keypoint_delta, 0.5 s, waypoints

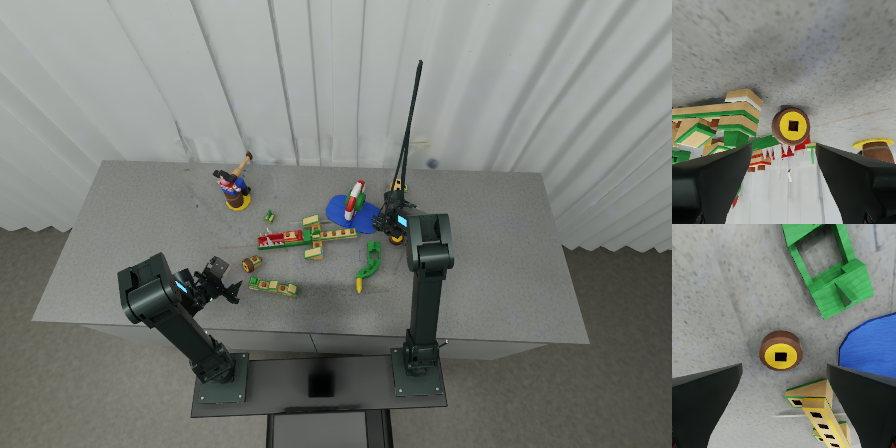R 198 1072 515, 13 97 20, -84 0 53, 77. L -340 1060 357, 39 69 61, -84 0 54, 58. Camera 1137, -1 89 46, 100 1 0

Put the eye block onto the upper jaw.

R503512502506499495503500507 L465546545578459505550460461
